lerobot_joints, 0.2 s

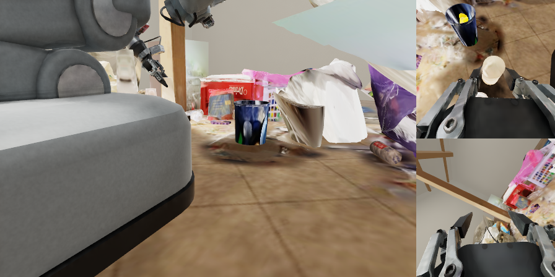R joints -103 59 10 134 71 13 -8, 354 -54 514, 88 46 12, 31 -37 -88, 82. L joints 24 -21 46 -113 -39 21 23, 353 105 262, 21 -63 -75, -95 -32 0, 44. Camera -476 -579 323, 83 50 -25, 52 -85 0
{"right_j1.pos": -103.2, "right_j2.pos": 58.9, "right_j3.pos": 10.0, "right_j4.pos": 133.9, "right_j5.pos": 71.3, "right_j6.pos": 13.1, "right_j7.pos": -8.4, "right_grip.pos": 81, "left_j1.pos": 24.2, "left_j2.pos": -21.1, "left_j3.pos": 46.0, "left_j4.pos": -112.5, "left_j5.pos": -39.3, "left_j6.pos": 21.3, "left_j7.pos": 22.7, "left_grip.pos": 44}

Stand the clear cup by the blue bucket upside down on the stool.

{"right_j1.pos": -103.2, "right_j2.pos": 58.9, "right_j3.pos": 10.0, "right_j4.pos": 133.9, "right_j5.pos": 71.3, "right_j6.pos": 13.1, "right_j7.pos": -8.4, "right_grip.pos": 82, "left_j1.pos": 24.7, "left_j2.pos": -21.6, "left_j3.pos": 46.4, "left_j4.pos": -111.6, "left_j5.pos": -38.8, "left_j6.pos": 20.6, "left_j7.pos": 22.5, "left_grip.pos": 39}
